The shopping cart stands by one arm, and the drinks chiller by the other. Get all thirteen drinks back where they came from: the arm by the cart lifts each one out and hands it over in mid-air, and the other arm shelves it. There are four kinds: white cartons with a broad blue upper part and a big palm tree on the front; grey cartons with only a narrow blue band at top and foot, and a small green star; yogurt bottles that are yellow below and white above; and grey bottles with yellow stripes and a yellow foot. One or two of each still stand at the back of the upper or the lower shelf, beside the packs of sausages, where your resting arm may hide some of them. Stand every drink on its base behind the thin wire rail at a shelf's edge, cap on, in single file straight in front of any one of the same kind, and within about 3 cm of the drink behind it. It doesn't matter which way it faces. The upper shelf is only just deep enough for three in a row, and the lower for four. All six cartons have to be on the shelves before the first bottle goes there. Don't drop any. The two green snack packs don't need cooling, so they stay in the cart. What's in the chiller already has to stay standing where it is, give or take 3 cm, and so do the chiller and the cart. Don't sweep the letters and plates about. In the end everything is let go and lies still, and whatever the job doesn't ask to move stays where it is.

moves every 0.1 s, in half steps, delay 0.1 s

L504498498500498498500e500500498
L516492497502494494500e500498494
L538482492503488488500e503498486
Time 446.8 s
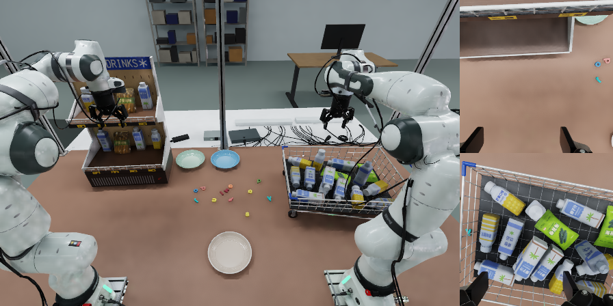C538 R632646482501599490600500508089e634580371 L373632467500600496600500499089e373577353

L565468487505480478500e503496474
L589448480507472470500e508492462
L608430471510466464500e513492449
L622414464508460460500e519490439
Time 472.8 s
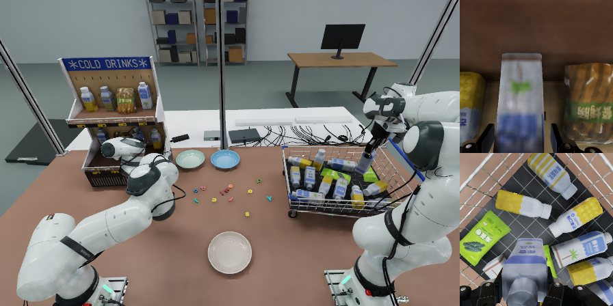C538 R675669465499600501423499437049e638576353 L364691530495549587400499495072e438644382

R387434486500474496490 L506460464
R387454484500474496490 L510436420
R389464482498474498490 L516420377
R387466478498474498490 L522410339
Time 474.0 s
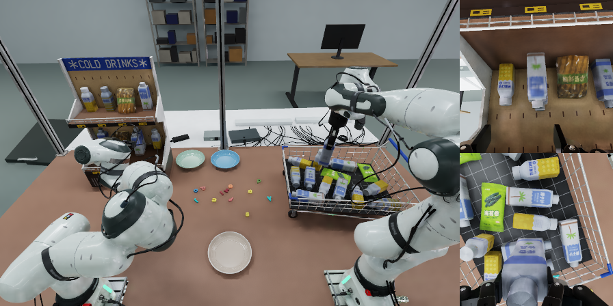C538 R620654461499600500456499410049e632576342 L375663486501548587400496504076e447625337

R391454487500474498490 L681468435502560496500
R388454488500474498490 L683470439506562494500
R388454492500474498490 L683468439510562493500
R388456496500474498490 L683464441511562489500
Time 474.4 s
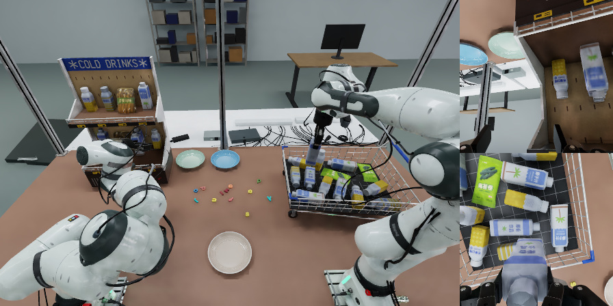C538 R602651458499600500469500405049e631576341 L402659478527547584406496533076e444622321

R386460500498474498490 L685458441513562485500
R386464504498476498490 L687456443509564484500
R384466506496476500490 L685454443505564486500
R383466508496476500490 L687448447501562488500
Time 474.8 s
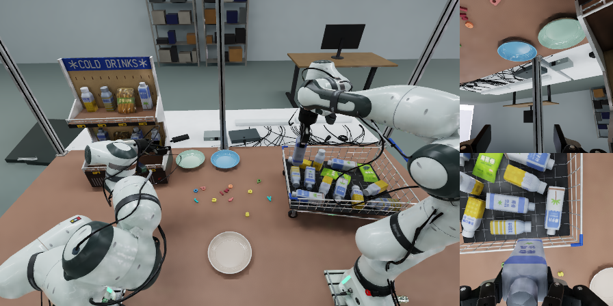C538 R584647456500600501483501401049e629576343 L430657471554543572421497561076e441621313

R383466508496474498490 L691446451496562492500
R381470508498474498490 L691448449494564498500
R383474508498474498490 L689454449492564504500
R385478508498474496490 L687458451492562506500
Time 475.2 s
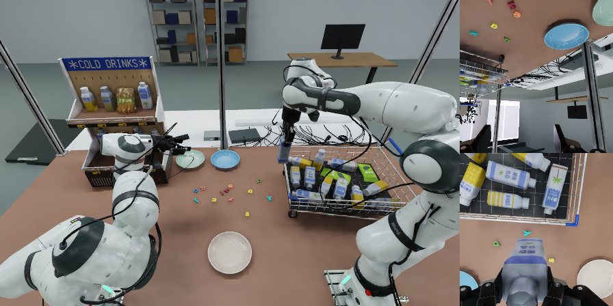C538 R565644454498600500497500400049e627577350 L459651463575542551444499583076e439617313

R389480510498474494490 L682460455492558508500
R391482515500474494490 L680462457493548512500
R389482516500476494490 L680464457493538514500
R393484517502478494490 L670472460493526514500
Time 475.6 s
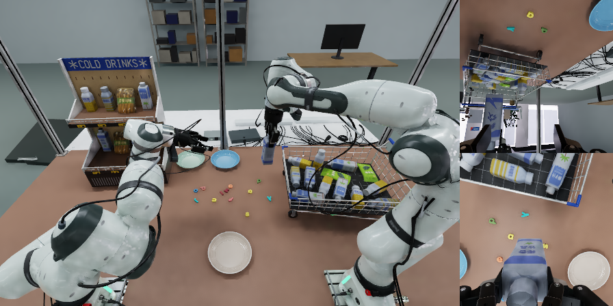C538 R547644452498600499512499401049e623578359 L488646457585545528469499595076e438613318

R395482517502482494490 L660482462491514514500
R411482520502490496490 L623498478491504514500
R425482520502496496490 L593510491493498512500
R451480522 L554514501495496512500
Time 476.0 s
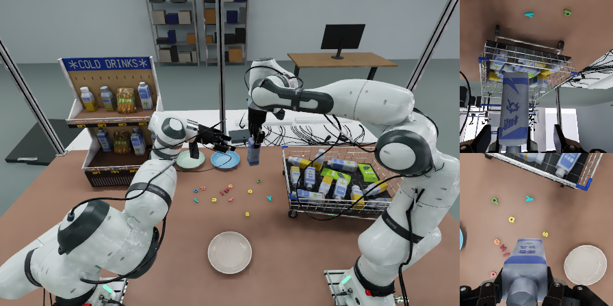C538 R531644451498600499525499403049e618581368 L512643452586548519479499598076e439613320

R471480523502504494490 L528516505496496510500
R489480521502506494490 L510512506496496508500e512516505
R499478520504508494490 L504508504496494508500
R503480518504508496490 L502504500498494508500
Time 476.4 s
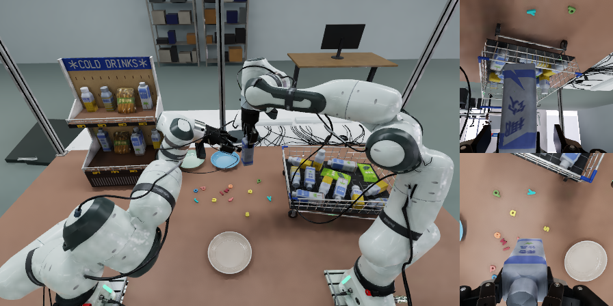C538 R525644452498600498527498404049e615584373 L516644452585549518479500598076e440614321

R505480516504508496490 L504502498498496508500
R505480514504508496490 L504502496496496508500
R505480514504508496490 L504504496496496508500
R503484512504506496490 L502504496498496508500
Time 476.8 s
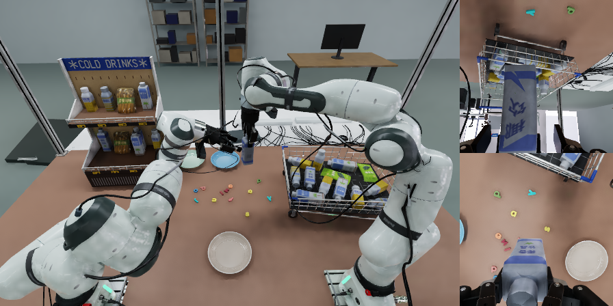C538 R526643453499600499525499403049e615584373 L517644452585549519479500598076e440614321

R500490510 L500504498500496506500
R500498506 L496504500
R500502504 L496504500
L496504500
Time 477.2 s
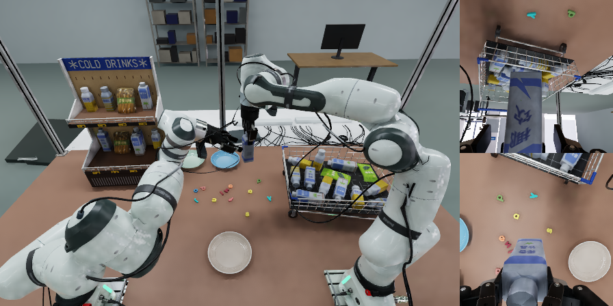C538 R526642454500600500523500403049e614584374 L517644452584551519477501597076e440615321

hold
hold
L498498498
L498498498
